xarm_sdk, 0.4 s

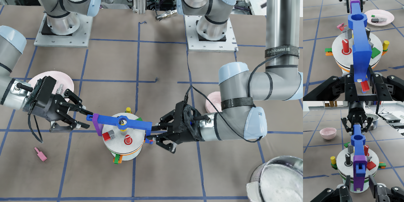R 588 -148 183, 10 83 -55, 99 -12 0, 38. L 617 52 151, -13 -79 -60, -99 17 -1, 27. Camera 876 14 801, -50 5 -86, 1 100 5
right.set_servo_cartesian([588.2, -148.2, 182.8, 179.6, -56.9, 83.4])
right.set_gripper_position(369)
left.set_servo_cartesian([617.3, 51.8, 150.8, -179.1, -53.2, -100.6])
left.set_gripper_position(258)

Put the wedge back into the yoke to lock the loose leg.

right.set_servo_cartesian([591.6, -150.5, 177.0, 182.9, -55.1, 80.7])
right.set_gripper_position(368)
left.set_servo_cartesian([617.3, 51.8, 150.8, -179.1, -53.2, -100.5])
left.set_gripper_position(3)
